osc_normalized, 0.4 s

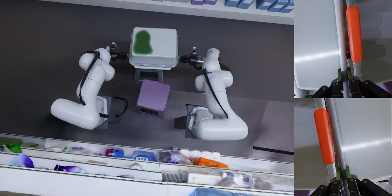R -571 -219 -494, -17 99 -3, 0 3 100, 13. L -592 198 -490, -8 -100 -2, 0 2 -100, 14. Camera 20 -3 946, -16 -2 -99, -11 99 0

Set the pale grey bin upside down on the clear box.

[0.001, 0.002, -0.006, -0.038, -0.002, -0.004, 0.40, 0.002, -0.005, -0.001, 0.037, 0.002, -0.003, 0.39]
